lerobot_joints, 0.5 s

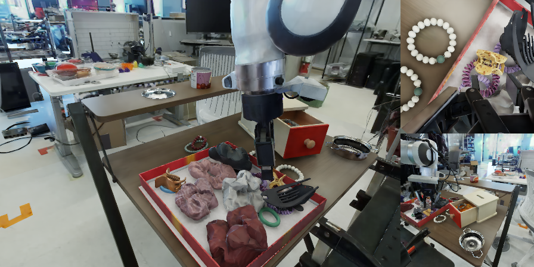R joints -19 40 25 -118 -27 137 -10, 499 69 54, -26 -5 -96, -58 80 12, 39. Camera 278 428 336, 69 -55 -46, -61 -79 4
{"j1.pos": -18.8, "j2.pos": 39.5, "j3.pos": 25.3, "j4.pos": -118.3, "j5.pos": -26.6, "j6.pos": 136.8, "j7.pos": -10.0, "grip.pos": 44}

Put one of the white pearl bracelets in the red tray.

{"j1.pos": -21.9, "j2.pos": 27.9, "j3.pos": 23.8, "j4.pos": -127.6, "j5.pos": -21.1, "j6.pos": 143.1, "j7.pos": 5.2, "grip.pos": 44}
